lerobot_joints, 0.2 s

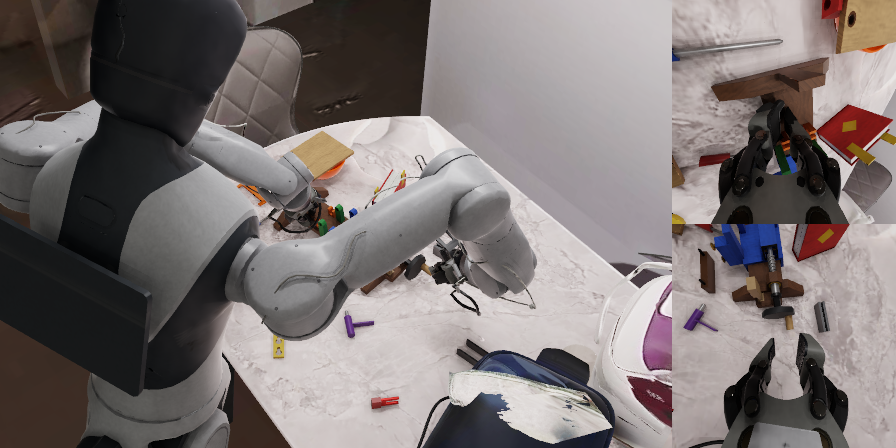R joints 31 -59 -96 -82 -9 -19 -42, 464 -289 104, 35 63 -70, 92 -37 12, 31. L joints 9 -80 20 -72 -121 21 58, 513 54 44, 50 10 -86, 83 -36 44, 0. Camera -613 -669 1398, 60 35 -72, 50 -87 0
{"right_j1.pos": 30.6, "right_j2.pos": -59.5, "right_j3.pos": -95.9, "right_j4.pos": -82.3, "right_j5.pos": -9.0, "right_j6.pos": -19.2, "right_j7.pos": -42.3, "right_grip.pos": 26, "left_j1.pos": 8.7, "left_j2.pos": -80.3, "left_j3.pos": 20.2, "left_j4.pos": -72.1, "left_j5.pos": -121.1, "left_j6.pos": 21.3, "left_j7.pos": 57.7, "left_grip.pos": 0}

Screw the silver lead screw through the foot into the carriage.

{"right_j1.pos": 24.0, "right_j2.pos": -59.6, "right_j3.pos": -92.5, "right_j4.pos": -73.2, "right_j5.pos": -14.5, "right_j6.pos": -22.1, "right_j7.pos": -45.6, "right_grip.pos": 27, "left_j1.pos": 9.0, "left_j2.pos": -80.3, "left_j3.pos": 20.1, "left_j4.pos": -72.2, "left_j5.pos": -121.4, "left_j6.pos": 21.6, "left_j7.pos": 57.2, "left_grip.pos": 0}
